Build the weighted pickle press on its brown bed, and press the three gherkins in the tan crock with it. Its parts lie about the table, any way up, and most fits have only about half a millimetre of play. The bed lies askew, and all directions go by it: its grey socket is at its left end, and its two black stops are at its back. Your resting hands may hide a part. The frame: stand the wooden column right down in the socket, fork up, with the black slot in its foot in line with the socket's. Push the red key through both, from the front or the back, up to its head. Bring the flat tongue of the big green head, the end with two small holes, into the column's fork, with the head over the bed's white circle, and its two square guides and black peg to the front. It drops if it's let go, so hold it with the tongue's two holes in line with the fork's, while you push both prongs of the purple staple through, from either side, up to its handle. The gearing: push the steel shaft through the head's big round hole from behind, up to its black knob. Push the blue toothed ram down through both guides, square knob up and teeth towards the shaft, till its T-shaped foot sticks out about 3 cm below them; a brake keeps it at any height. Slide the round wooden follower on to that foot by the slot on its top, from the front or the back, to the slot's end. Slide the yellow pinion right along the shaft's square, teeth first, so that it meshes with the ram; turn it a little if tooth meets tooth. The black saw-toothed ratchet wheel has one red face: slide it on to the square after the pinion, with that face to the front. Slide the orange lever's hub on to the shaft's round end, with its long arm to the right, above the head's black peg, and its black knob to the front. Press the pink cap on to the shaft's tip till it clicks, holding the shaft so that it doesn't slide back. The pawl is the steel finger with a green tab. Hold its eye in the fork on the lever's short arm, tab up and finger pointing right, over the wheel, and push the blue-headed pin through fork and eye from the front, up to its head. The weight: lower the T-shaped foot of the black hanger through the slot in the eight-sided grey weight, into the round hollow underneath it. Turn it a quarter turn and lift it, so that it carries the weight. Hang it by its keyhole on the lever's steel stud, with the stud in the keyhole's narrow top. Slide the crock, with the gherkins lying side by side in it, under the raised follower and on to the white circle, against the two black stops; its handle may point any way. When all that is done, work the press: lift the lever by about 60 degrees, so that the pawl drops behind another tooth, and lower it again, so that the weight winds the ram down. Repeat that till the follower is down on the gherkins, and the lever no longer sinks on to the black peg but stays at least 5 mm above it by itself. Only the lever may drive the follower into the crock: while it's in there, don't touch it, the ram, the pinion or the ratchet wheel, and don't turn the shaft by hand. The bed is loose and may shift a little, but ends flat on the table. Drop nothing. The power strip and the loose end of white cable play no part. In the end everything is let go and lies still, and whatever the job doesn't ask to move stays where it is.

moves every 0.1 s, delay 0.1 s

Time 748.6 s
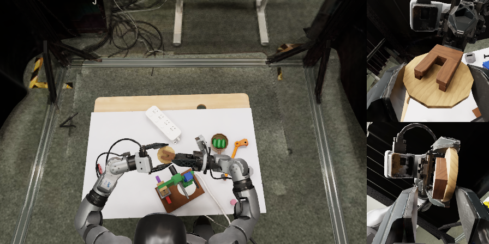C568 R492711301402481504486583554038e554720260 L488714307596513525518540410060e422721255

R534507502505507492500 L500499495483511490490
R527503504508510488500 L500498495489508492490
R518499505511511486500 L500498497495504496490
R511497506512512484500 L500498498
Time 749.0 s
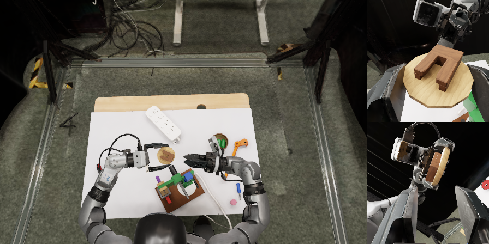C568 R501713302401493512502580561038e559717256 L488714306598508516513526404060e424722257

R508495505513512485500 L501498498
R506493505513512486500 L501498498
R505494505514512486500 L501498498
R505494506514512486500e503502493 L501497498
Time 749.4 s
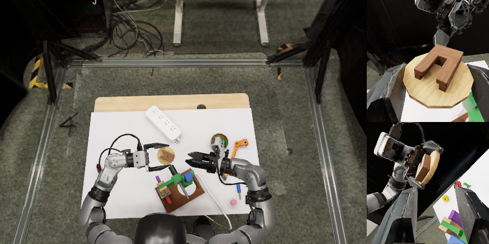C568 R503713304403508525524567570038e562716253 L488714306598508516513526404060e424722257

R504494506515512486500e501503494 L500498498
R505495506515512485500 L500498499
R506498506515512484500 L500498499
R506498507515512485500 L500498499
